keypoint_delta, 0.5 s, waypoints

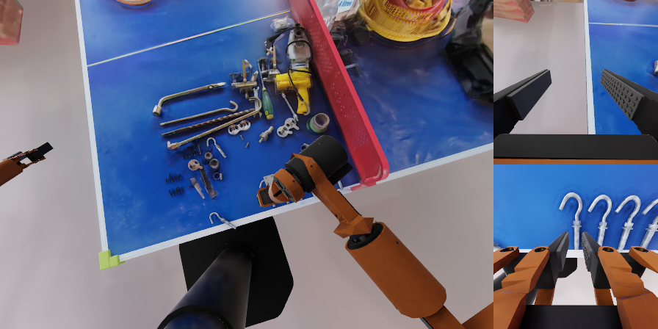R 42 611 36, -1 100 0, 96 0 29, 20. L -631 504 166, -20 71 68, 95 -2 31, 72. Base. Camera 651, -5 97 23, 100 5 0

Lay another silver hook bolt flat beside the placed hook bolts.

R496491496497500495508499502 L500500500500500500500500500 B500500500
